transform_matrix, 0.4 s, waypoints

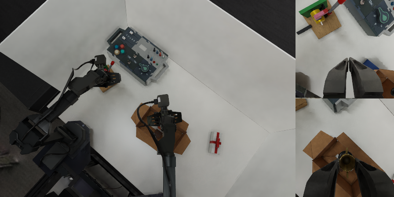R 367 -3 272, 28 29 -91, 73 -68 1, 27. L 331 295 253, 26 0 -97, 68 -71 18, 0. Camera 205 -39 1269, 17 13 -98, 64 -77 1
right matrix: 0.618 0.734 0.281 0.367 0.673 -0.679 0.294 -0.003 0.407 0.007 -0.914 0.272; gripper: 0.027
left matrix: 0.684 0.682 0.258 0.331 0.706 -0.708 0.000 0.295 0.182 0.182 -0.966 0.253; gripper: 0.000

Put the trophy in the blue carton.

right matrix: 0.602 0.731 0.322 0.357 0.654 -0.682 0.327 0.045 0.459 0.014 -0.888 0.218; gripper: 0.017
left matrix: 0.684 0.682 0.258 0.331 0.706 -0.708 0.001 0.294 0.184 0.182 -0.966 0.253
